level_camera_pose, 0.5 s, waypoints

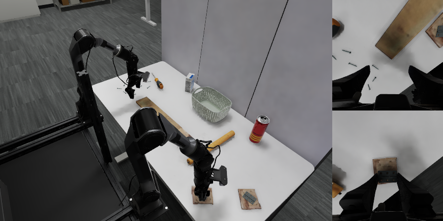R 149 800 415, 13 99 -5, -13 -4 -99, 45. L -176 762 1014, 1 100 0, -23 0 -97, 99. Camera 840, 0 67 74, 100 -1 0
R537700354513599495487496401045 L456690503501600500477500403099

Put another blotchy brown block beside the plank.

R537706354513599495486497401040 L456691503501600500476500403100
